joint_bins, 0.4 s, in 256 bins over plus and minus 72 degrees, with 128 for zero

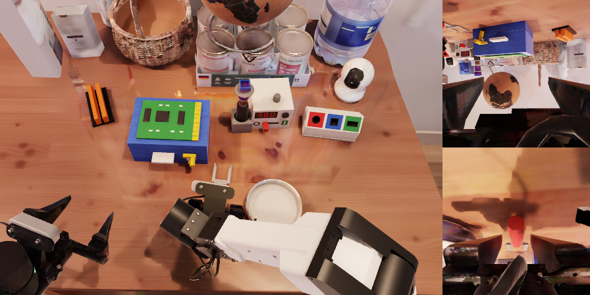R joints 60 118 67 -22 38 61, 282 6 19, 65 -7 -76, 11 99 0, 42. L joints -7 10 11 -21 13 6, 220 243 148, 89 -29 -35, 32 95 3, 87. Camera 4 -3 778, 49 1 -87, 3 -100 1

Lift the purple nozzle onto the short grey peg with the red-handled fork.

127 130 127 132 128 128 124 128 128 128 128 128 128 255
